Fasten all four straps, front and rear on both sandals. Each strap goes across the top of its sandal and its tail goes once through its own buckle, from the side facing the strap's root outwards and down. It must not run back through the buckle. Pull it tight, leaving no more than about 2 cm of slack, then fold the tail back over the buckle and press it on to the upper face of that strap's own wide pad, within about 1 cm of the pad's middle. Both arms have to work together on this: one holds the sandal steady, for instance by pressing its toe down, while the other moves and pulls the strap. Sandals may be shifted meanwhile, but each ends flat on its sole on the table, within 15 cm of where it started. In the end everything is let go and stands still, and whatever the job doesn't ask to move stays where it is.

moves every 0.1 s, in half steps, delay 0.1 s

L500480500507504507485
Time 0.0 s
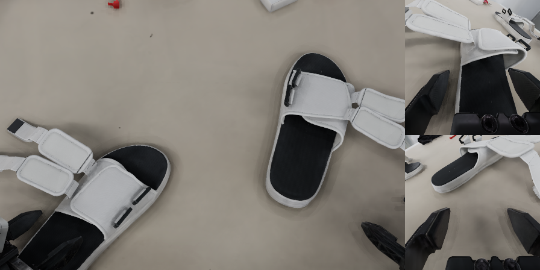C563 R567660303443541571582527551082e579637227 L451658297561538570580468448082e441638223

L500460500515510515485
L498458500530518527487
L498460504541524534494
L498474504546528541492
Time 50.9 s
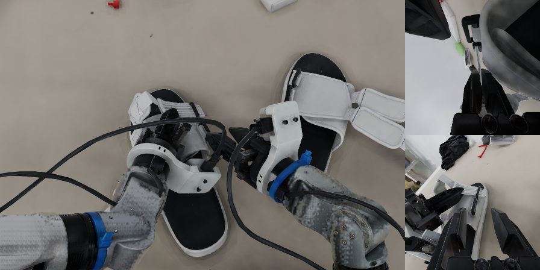C563 R509647328434533568573550546036e549646260 L492648336518536591456586475002e455608274

L502506498
L502504496
L500502496498500500514
L500498496498502500506
L500496498496502500506
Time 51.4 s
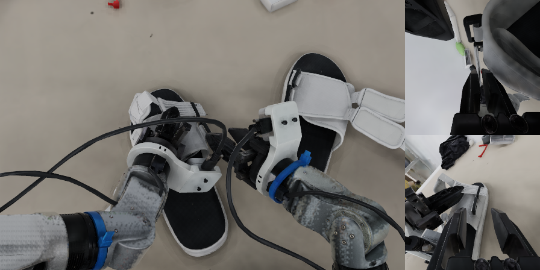C563 R509647328434533568573550546036e549646260 L492648336518536592456586475007e455608274

L498496498
L498496500492510497505
L496496500490518495500
L496498500487528493500
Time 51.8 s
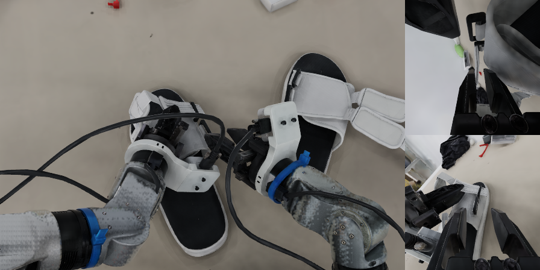C563 R508647328434533567573550547036e549646260 L492647336522540589456586472011e453606273

L494498503487530491500
L496498504491524493500
L498494504494516495500
L498492504500508498494
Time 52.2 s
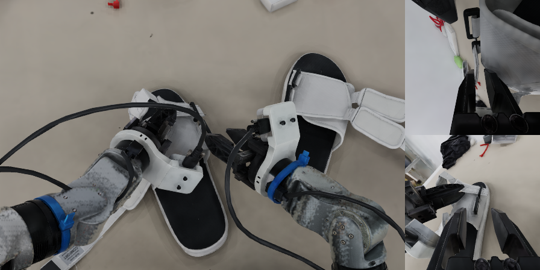C563 R508647328434533567573550547036e549646260 L491648336537546581457586471012e449603271

L496492504502504500494
L495490508
L493490507
L491488509506498501500
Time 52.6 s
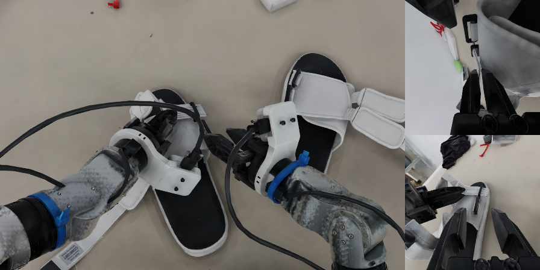C563 R508647328434533567573550547036e549646260 L492648335540547578456585471005e449603271

L495490508
L497492506504498500496
L496492504
L498496502
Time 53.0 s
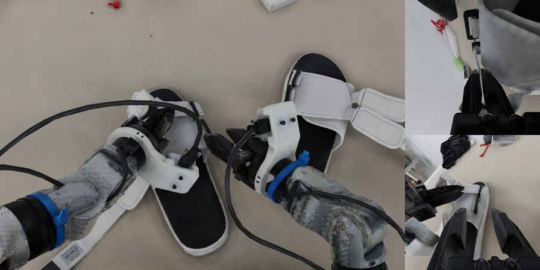C563 R508647328434533567573550547036e549646260 L491648336539546580456586472002e449603271

hold
hold
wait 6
R504504504491510507500 L508502501
R507506511483518514500 L512504503
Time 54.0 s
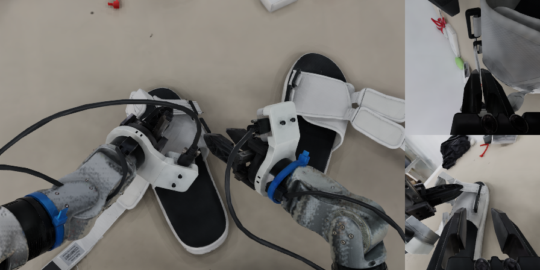C563 R508647328434533567573550547036e549646260 L490647336539545580456586473002e449603271

R511508513476522522500 L514506503
R509510511474522522500 L510508505
R507508507483514514500e482500500 L504506504e506506505
R502504500491506505500e500500500 L500504504e502504502
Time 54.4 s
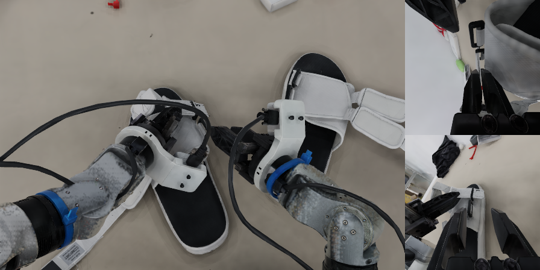C563 R510649330440535572572563529036e544646259 L494648336540545580456586473002e450603272

R496502498e512500499 L496502502e500502500
R498502502491506509500 L502506502
R494506497489504509500e496500498 L502506502e504504502
R496504498493504507500e502500498 L500504502e502502502
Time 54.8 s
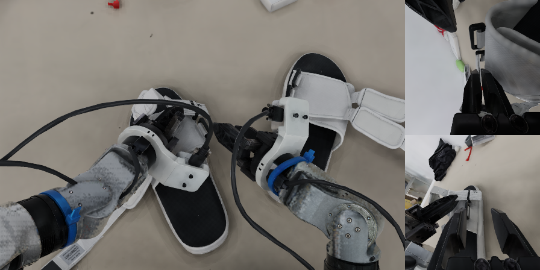C563 R511649331442536573571566523036e544646260 L494648337540545580456586473002e451604272

R498502502489508511500 L502506504
R498504502491506509500e496500500 L500504504e504502502
R496506500493502505500e502500500 L498504502e502502500
R498502504489508509500 L496504500
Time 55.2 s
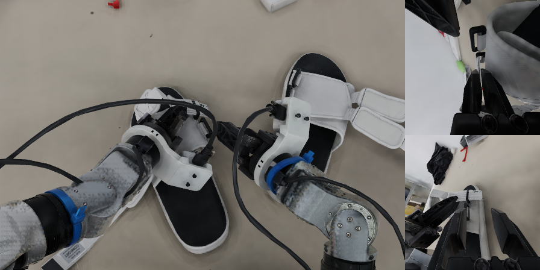C563 R512650332444537574568571516036e543646260 L495648337540545580456586474002e452604273

R496504502489508509500e498500500 L496504500e500502500
R494502497493502507500e504500498 L496504500e500502500
R498502502491508509500 L496504500
R494506499489506507500e498500498 L496504500e500500500
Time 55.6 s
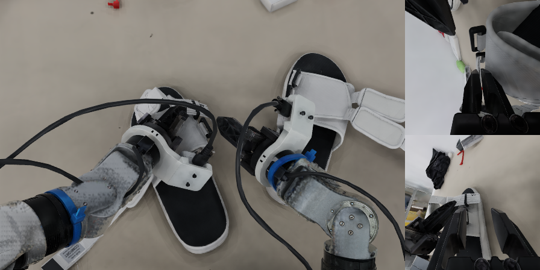C563 R512650333446538575566574510036e543646260 L495648337540545580456586474002e452604273

R496504498493504505500e506500499 L496504500e500500500
R500504502489508509500 L496504500
R494504499491504509500e498500500 Le500500500
R494504499493502505500e504500500 Le500500500
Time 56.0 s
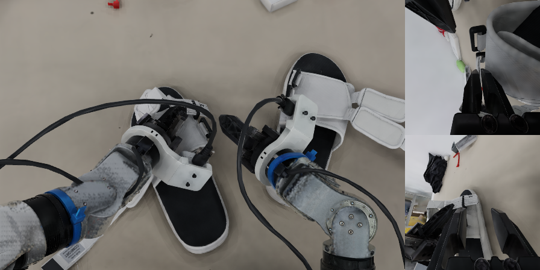C563 R513651333449541575563577501036e544646260 L495648337540545580456586474002e452604273

R496502502489508511500
R494502501491506509500
R496502500493502505500
R496498498
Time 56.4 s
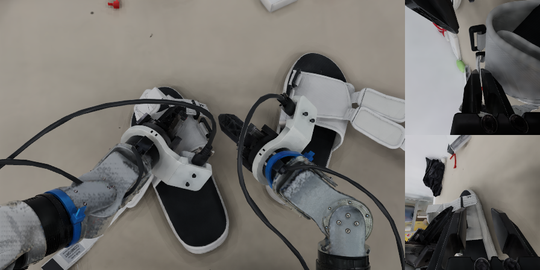C563 R513652333450542575559580494036e543646260 L495648337540545580456586474002e452604273

R496498498
R494498497
R494498497
R494498497
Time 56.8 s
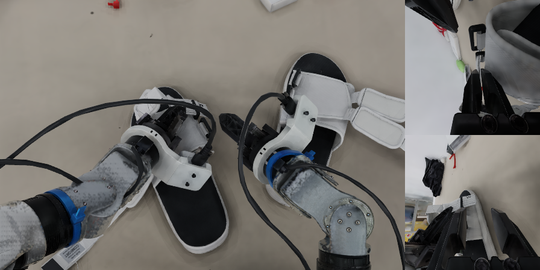C563 R513652333450543575559580494036e543646260 L495648337539545580456586474002e452604273

R496500498
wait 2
Re504502498 Le500500500
R485506511495504510500
R485506511495504510500e497496506 Le500500500
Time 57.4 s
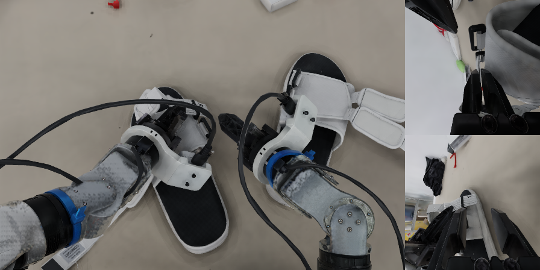C563 R513652334449543575559581494036e543646260 L495648337539545580456586474002e452604273

R493506509495504506500e506498505 Le500500500
R483508514493504511500
R483506512493504511500e497494508 Le500500500
R480512518491506513500
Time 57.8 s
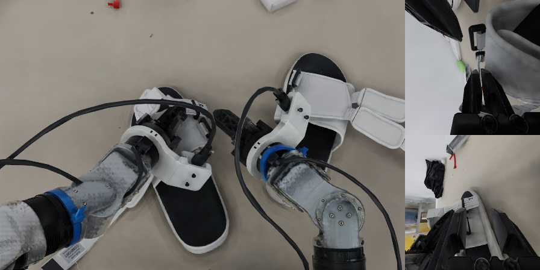C563 R510653336449542574554584490036e543645262 L495648337540545580456586474002e452604273

R476512520493504513500
R484510517493504509500e493492511 Le500500500
R493510509
R493508511
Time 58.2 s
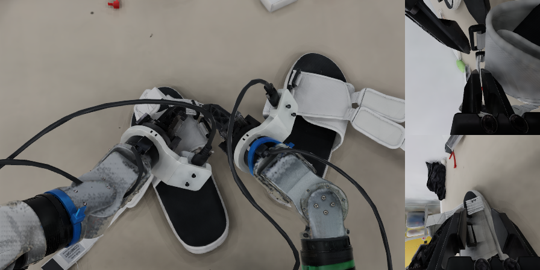C563 R506655338447542573548587485036e541644263 L495648337540545580456586474002e452604273

R486506517500500502500
R488510517
R493512511498502500500
R495510512
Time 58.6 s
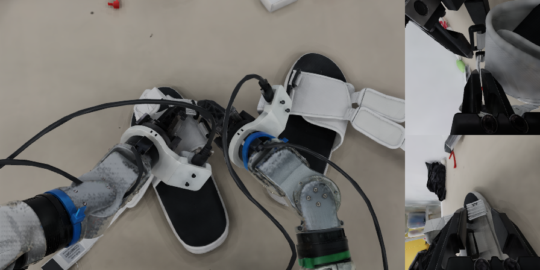C563 R504656340446542573546587484036e540642266 L495648337539545580456586474002e452604273

R493510511
R493510513
R493510509500500498487
R493508505500500498487
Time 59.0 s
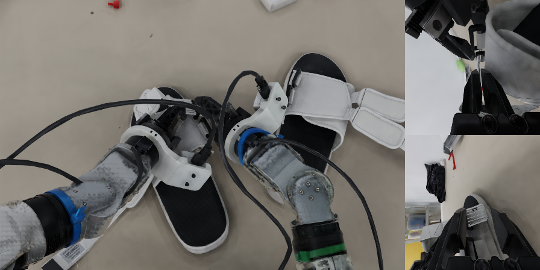C563 R503657343447541574545588484033e540641267 L495648337539545580456586474002e452604273

R496510500498498498482
R496510496498498498487
R495512493498496498492 L504500498
R497514494496498496500 L506500499
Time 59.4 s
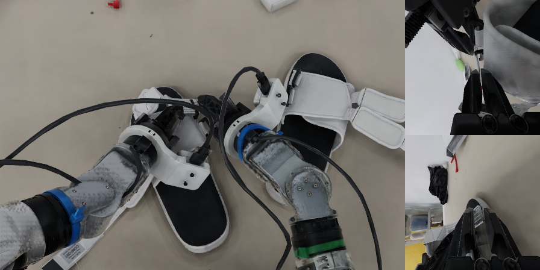C563 R503656344447540575544588484015e540640268 L494649338538545581456586473002e452604272

R497516492494498495500 L506500499
R499516492494498495500 L506500499
R501514494 L506500499
R501512494496498496487 L506500499
R499512494496498496487 L504500498
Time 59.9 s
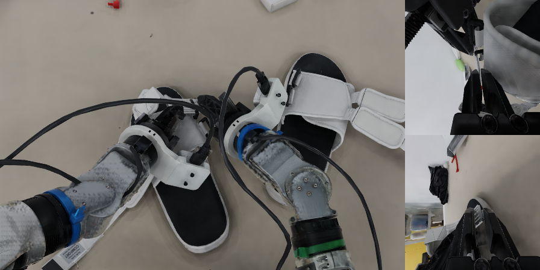C563 R503655344447539575544589486009e540640268 L494649338538545581456586473002e452604273

R501520492494498495500
R501520492494498495500
R501520492494498495500
R501520492494498495500
R501520492494498495498
R499520490494498495498
R499520490494498497498
R501520492494500495498
R501520492494500495498
R503520492494500495498
R505520492494500495498
R505520492494500495498
R503520492494500495498
R503522492494500495498
R505520492494500495498 L504496500500502500514
R505520492494500495498 L504496500500502500506
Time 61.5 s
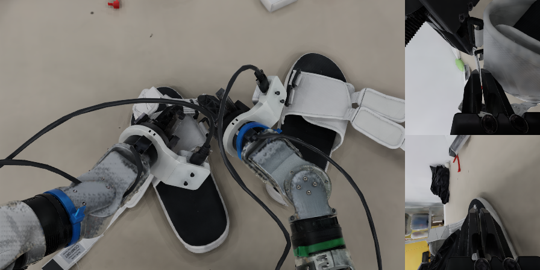C563 R502655345446538575544589486003e540640268 L494648338538545581456586473003e452604272

R505520492494500495498 L501492492500502500506
R505522492494500495498 L497488486
R503522492494500497498 L492482477498500498500
R503522492494500497498 L489478473498498496500
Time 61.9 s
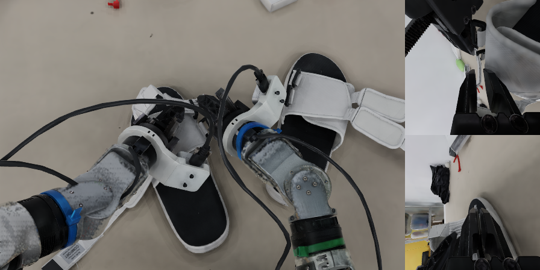C563 R502654345446538575544589487003e540640268 L494647336539546580456585472010e450603272

R505522492494500495498 L487474467497494488500
R505522492494500495498 L487468465496490480500
R503522492492500495498 L492468463491484469500
R503522492492500497498 L496474459487482465500
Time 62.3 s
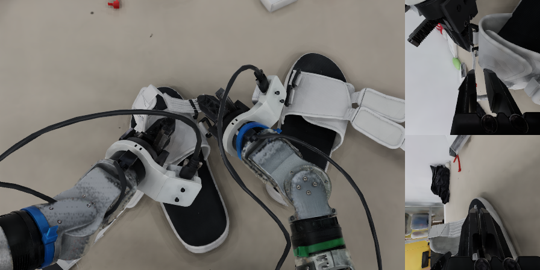C563 R502654345446538575544589487003e540640268 L491645329539548579464587465011e445601267

R505522492494500495498 L498482458482478456506
R505522492494500495498 L498484460479474450506
R503522492494500497498 L500484460477472448505
R503522492492500497498 L500484460477470448500
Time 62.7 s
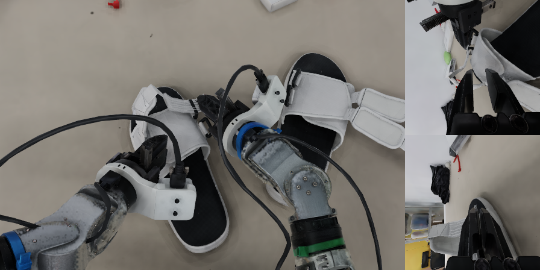C563 R502654345446538575544589487003e540640268 L489645321540549578493586449017e440601262

R503522492492500495498 L499488464477472448500
R505522492494500495498 L501490466475472447500
R505522492494500495498 L504492474473474449500
R503522492494500497498 L508496479471474451500
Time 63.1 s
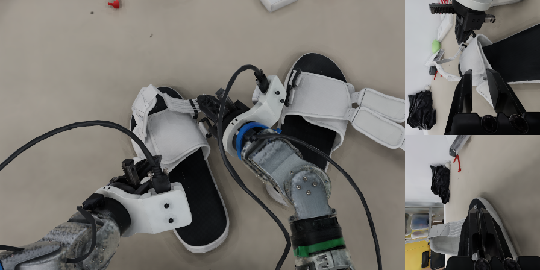C563 R502654345446538575544589487003e540640268 L488645314541551576528572437018e437603257

R503522492492500497498 L509502489466476453500
R503522492492500495498 L509506495464476452500
R505522492494500495498 L508510503462478454500
R505522492494500495499 L512514505460480454500
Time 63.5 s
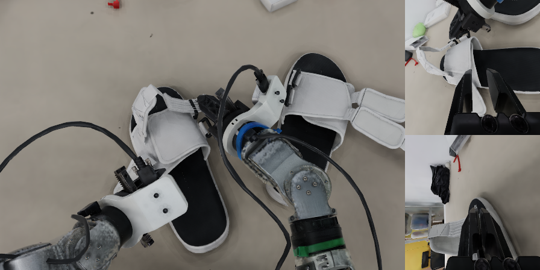C563 R502654345446538575544589487003e540640268 L489648311546555569554544429018e436604256

R503522492494500497498 L511516509464482458500
R503522492492500497498 L509522509467482463500
R503522492494500495499 L503530508477484472500e502534500
R505522492494500495499 L499536506482488478500e502538496
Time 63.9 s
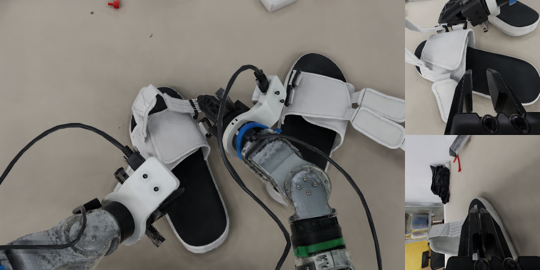C563 R502654345446538575544589487003e540640268 L492654311554559561569511428018e436608257

R505522492494500495499 L493540505491492487500
R503522492492500497499 L491542505499494492500
R503522492492500497499 L482560496
R503522492494500497499 L475580486497498506500
